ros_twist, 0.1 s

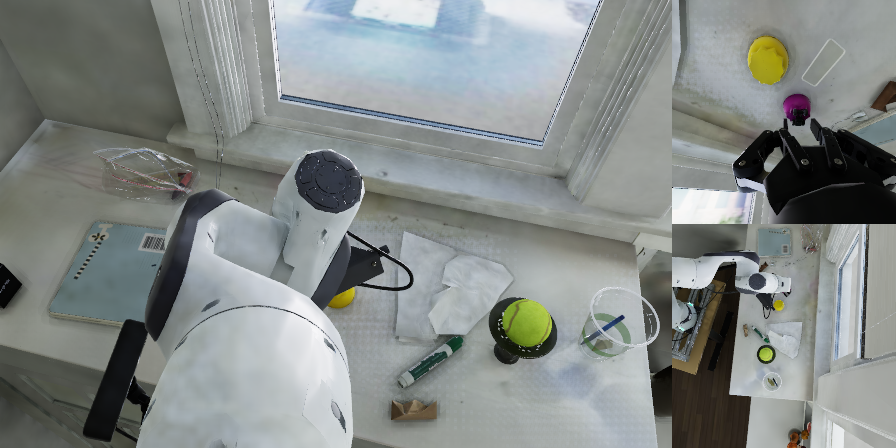R 522 283 58, 25 36 -90, -82 57 0, 45. Camera 124 8 761, 54 25 -80, 44 -90 1

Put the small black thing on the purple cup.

twist: {linear: {x: -0.016, y: -0.027, z: 0.162}, angular: {x: 0.00, y: 0.00, z: 0.00}}
gripper: {position: 0.044}
